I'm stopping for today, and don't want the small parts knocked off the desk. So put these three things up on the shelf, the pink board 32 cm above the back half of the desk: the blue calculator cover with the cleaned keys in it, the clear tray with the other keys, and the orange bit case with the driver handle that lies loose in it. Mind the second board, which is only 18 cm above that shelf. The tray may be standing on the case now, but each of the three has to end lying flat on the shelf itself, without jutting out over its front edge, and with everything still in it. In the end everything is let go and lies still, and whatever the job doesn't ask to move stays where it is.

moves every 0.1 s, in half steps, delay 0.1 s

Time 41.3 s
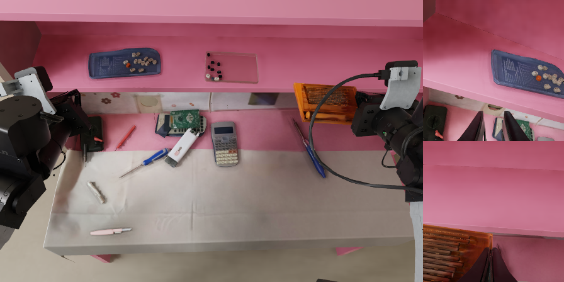C560 R580617348490543590599500511003 L438623347499531595593465513016

R500490498
R500488498
R500488498
R500490498
R500490498
R500492498
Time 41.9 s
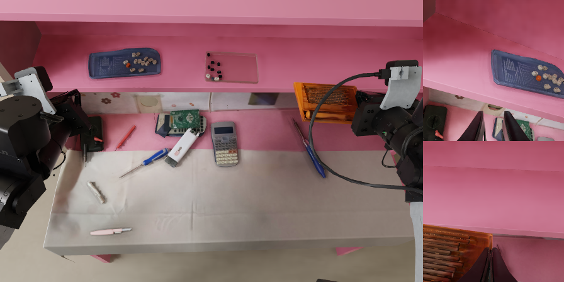C560 R580617348490542590599500511003 L438623347499531595593465513016

R500492498
R500492498
R500492498
R500492498
R499496527
R496500558
R496504560
R499526565
R500528567
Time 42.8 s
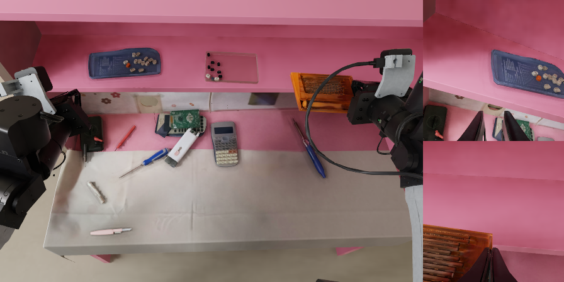C560 R579617355489542590599500512003 L438623347499531595593465513016

R499518555
R498528557
R499526565
R497526574
